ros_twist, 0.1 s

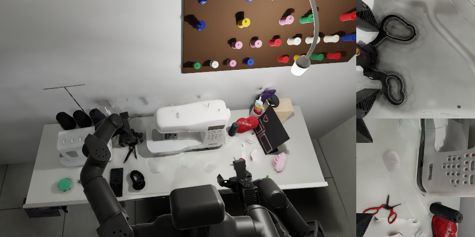R 268 -224 167, 56 8 -83, 15 -99 1, 108. L 510 304 -1, 0 -1 -100, 20 -98 1, 95. Camera 20 45 1293, 45 -2 -89, -5 -100 -1

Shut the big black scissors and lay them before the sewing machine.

right_twist: {linear: {x: 0.000, y: 0.000, z: 0.000}, angular: {x: 0.00, y: 0.00, z: 0.00}}
right_gripper: {position: 0.108}
left_twist: {linear: {x: -0.005, y: -0.007, z: -0.028}, angular: {x: 0.00, y: 0.00, z: 0.00}}
left_gripper: {position: 0.095}
